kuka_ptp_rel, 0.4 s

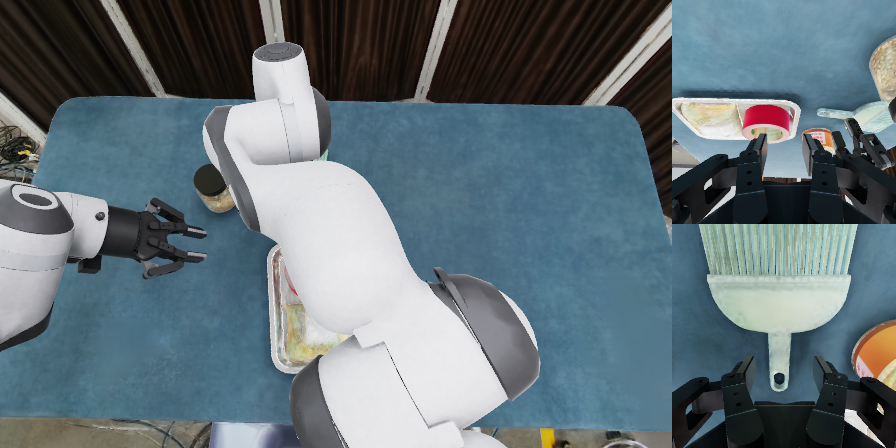R joints 42 55 -20 -71 22 109 -27, 603 100 47, -23 -2 -97, 0 -100 2, 52. L joints 6 4 12 -142 -56 121 -86, 447 251 147, 13 -69 -71, 98 19 -1, 33. Camera 230 -2 849, 36 2 -93, 7 -100 1

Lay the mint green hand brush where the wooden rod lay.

R: PTP_REL {A1 -0.44, A2 1.55, A3 0.55, A4 0.81, A5 -0.11, A6 0.57, A7 0.29}
R: GRIP(12.0)
L: GRIP(33.0)
